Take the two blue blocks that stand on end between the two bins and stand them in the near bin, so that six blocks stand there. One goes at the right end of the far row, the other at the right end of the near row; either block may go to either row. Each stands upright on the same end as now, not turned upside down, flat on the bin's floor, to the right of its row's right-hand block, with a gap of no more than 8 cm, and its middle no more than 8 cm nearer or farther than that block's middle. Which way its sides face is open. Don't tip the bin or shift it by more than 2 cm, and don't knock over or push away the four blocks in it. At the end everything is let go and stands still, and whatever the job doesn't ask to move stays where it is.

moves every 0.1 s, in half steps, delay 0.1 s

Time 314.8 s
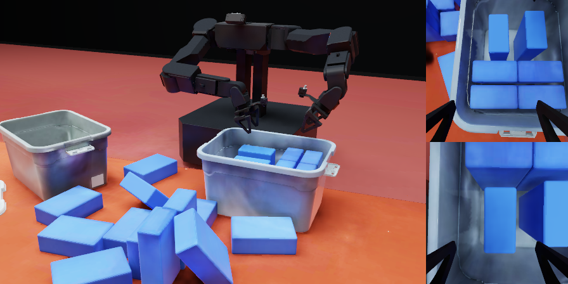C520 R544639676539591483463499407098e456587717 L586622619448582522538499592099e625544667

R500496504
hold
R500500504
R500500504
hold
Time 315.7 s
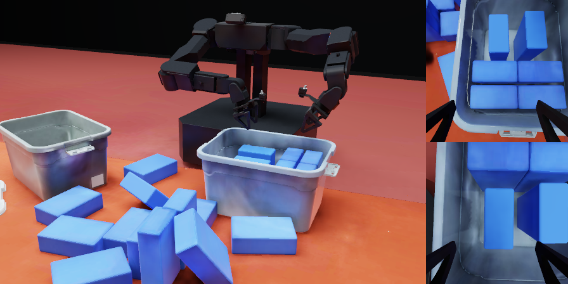C520 R544639676539591484463499407098e455586717 L586622619448582522538499592099e625544667

hold
hold
hold
hold
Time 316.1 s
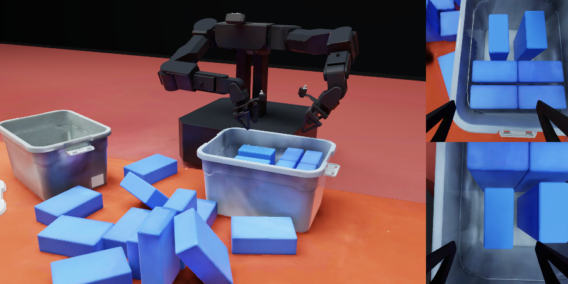C520 R544639676539591484463499407098e455586717 L586622619448582522538499592099e625544667

hold
hold
hold
hold
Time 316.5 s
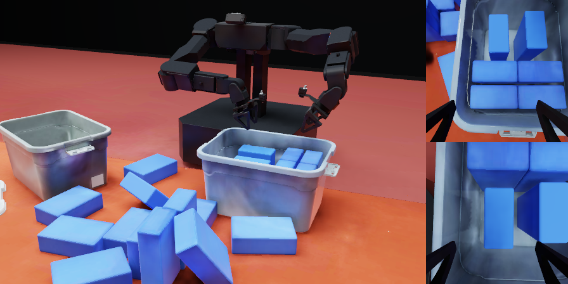C520 R544639676539591484463499407098e455586717 L586622619448582522538499592099e625544667

done
